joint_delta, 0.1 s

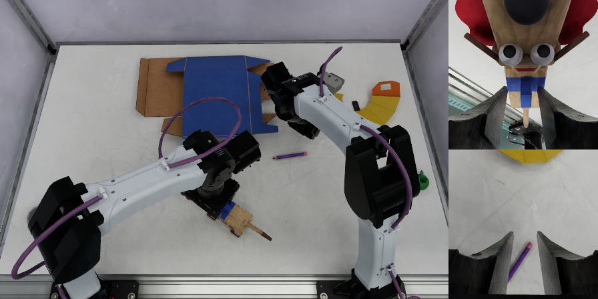R joints 23 121 95 -59 42 64, 407 -227 72, 32 -59 -75, -71 -67 22, 30. L joints -54 107 85 -70 -5 -107, 192 14 98, 5 8 -100, 80 -59 -1, 37. Camera -25 -3 869, 42 1 -91, 0 -100 -1

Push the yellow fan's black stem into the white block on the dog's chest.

R515505495548591340501 L500500500500500500499
